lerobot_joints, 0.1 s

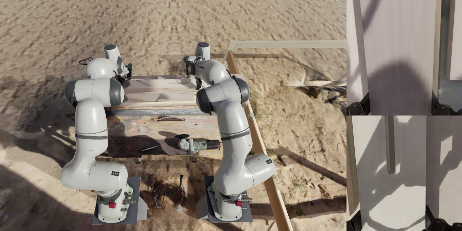R joints 21 50 -18 -78 16 125 -92, 727 -204 60, 0 0 -100, 100 2 0, 86. L joints -3 45 8 -86 -7 131 95, 715 346 61, 0 0 -100, -100 -1 0, 84. Camera -194 -1 1109, 53 -2 -85, -2 -100 1
{"right_j1.pos": 20.8, "right_j2.pos": 50.0, "right_j3.pos": -17.8, "right_j4.pos": -77.9, "right_j5.pos": 16.2, "right_j6.pos": 124.6, "right_j7.pos": -92.3, "right_grip.pos": 98, "left_j1.pos": -3.0, "left_j2.pos": 44.6, "left_j3.pos": 8.1, "left_j4.pos": -86.3, "left_j5.pos": -6.9, "left_j6.pos": 131.1, "left_j7.pos": 95.4, "left_grip.pos": 95}

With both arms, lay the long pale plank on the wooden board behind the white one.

{"right_j1.pos": 21.0, "right_j2.pos": 49.8, "right_j3.pos": -17.9, "right_j4.pos": -77.9, "right_j5.pos": 16.1, "right_j6.pos": 124.3, "right_j7.pos": -92.4, "right_grip.pos": 100, "left_j1.pos": -3.2, "left_j2.pos": 44.4, "left_j3.pos": 8.2, "left_j4.pos": -86.3, "left_j5.pos": -6.9, "left_j6.pos": 130.8, "left_j7.pos": 95.3, "left_grip.pos": 100}
